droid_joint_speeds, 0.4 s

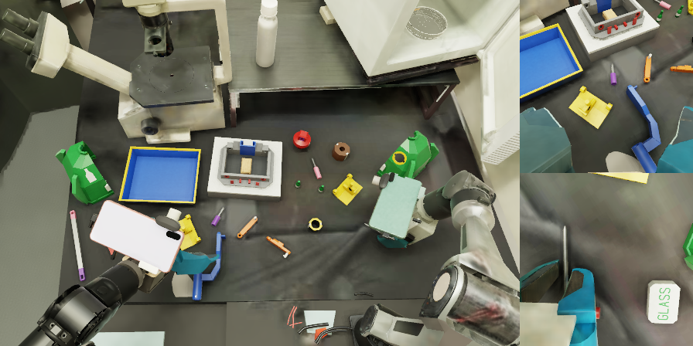R joints -33 85 -49 14 59 44, 215 -380 11, 12 12 -99, 77 -63 2, 17. L joints -39 48 -35 10 38 127, 234 105 110, 58 -42 -70, -59 -81 -1, 26. Camera -2 10 846, 45 -10 -89, -12 -99 5

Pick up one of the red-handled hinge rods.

[0.01, -0.01, 0.02, -0.01, -0.02, 0.02, 0.92, 0.00, 0.00, 0.00, 0.00, 0.00, 0.00, 0.81]
